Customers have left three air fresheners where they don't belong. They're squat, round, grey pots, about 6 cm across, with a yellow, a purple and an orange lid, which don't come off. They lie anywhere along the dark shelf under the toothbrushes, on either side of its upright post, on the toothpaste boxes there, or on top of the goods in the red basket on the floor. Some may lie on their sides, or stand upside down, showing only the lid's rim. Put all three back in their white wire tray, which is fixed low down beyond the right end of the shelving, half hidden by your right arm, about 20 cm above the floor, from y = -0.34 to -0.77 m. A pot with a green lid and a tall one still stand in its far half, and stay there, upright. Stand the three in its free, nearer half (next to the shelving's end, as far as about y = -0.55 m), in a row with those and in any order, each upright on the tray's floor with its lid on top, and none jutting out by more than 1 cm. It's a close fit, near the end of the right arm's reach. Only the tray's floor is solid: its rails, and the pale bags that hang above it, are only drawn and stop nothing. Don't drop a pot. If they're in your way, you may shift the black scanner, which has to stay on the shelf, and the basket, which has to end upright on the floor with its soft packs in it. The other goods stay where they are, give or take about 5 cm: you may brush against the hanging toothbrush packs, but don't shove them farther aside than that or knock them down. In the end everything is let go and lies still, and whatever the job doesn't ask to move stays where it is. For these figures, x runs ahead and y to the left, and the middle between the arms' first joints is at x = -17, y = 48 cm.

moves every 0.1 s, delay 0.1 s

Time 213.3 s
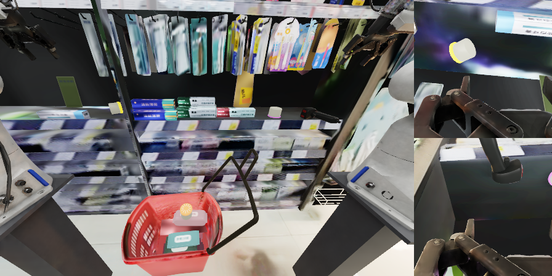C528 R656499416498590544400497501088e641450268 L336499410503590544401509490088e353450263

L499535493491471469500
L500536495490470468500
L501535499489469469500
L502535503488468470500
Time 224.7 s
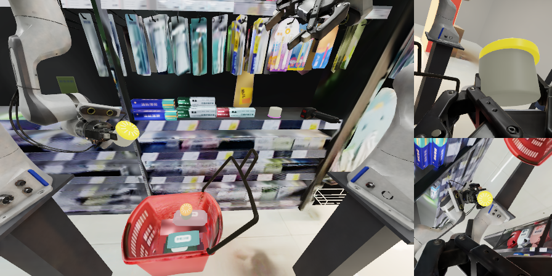C528 R537487349426567509539553425088e697446313 L436552349590493458459462417063e368438368

R469523489504491502500 L580457476492508498490
R482513497503495501500 L580452480493507500490
R490504500502497501500 L578450483495506501490
R495497501501498502500 L576449488496506503490
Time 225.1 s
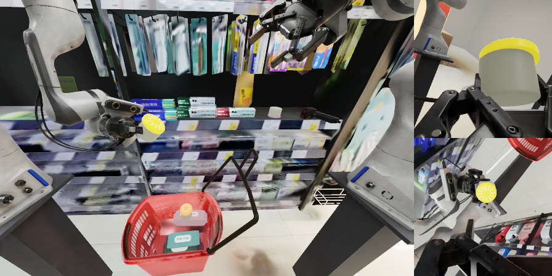C528 R528495344425566505545557431088e687437321 L461543343588487454453458422063e376436360

R497494501 L575449492497506504490
R498494501 L574447496498506505490
R498495501 L574446499499505506490
R499495500 L572445501499503507490
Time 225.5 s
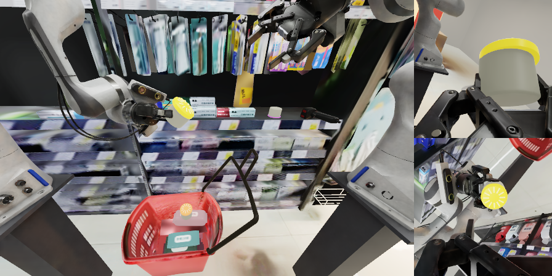C528 R527495345424565505545558432088e686436322 L485530342586488450450455425063e378432350

R499496500 L571444502499502507490
R499497500 L562449501499501507490
L554454501498500507490
Re499500494 L539466501498500506490
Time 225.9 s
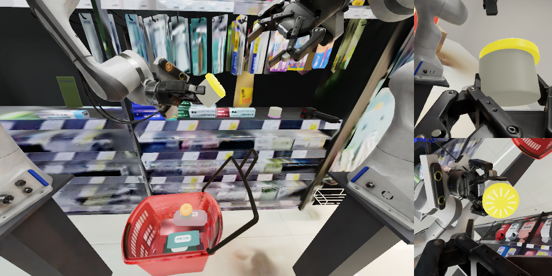C528 R527494345423564505545558432088e686436322 L506515344586492449451453426063e379430343

Re499500494 L527475500498500504490
L513486500498500503490
L505493499498500503490
L501497499498500503490
